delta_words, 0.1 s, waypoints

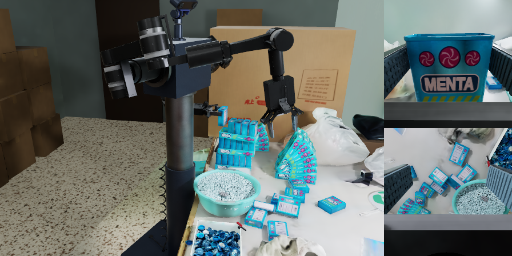R 331 421 1095, 20 98 7, -96 21 -20, 82. L 180 543 1760, 91 -3 -42, -42 5 -91, 79. Base. Camera 884, 0 34 94, 100 0 0

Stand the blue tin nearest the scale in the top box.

R right 1 tipaway 0 open 3 L down 1 near 3 tipnear 1 ccw 2 tipleft 1 close 41 B500500500
